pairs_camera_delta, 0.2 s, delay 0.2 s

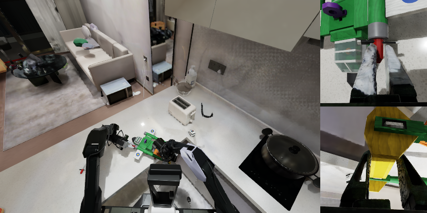R 67 336 907, 16 43 89, -92 -27 29, 29. L -194 279 959, 79 45 41, -40 89 -21, 12. Camera 966, 0 -70 -72

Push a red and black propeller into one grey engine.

R: position x=+0 y=+0 z=+0 grip=-13 | L: rotation rx=+0.1 ry=+0.0 rz=+0.0 grip=-2
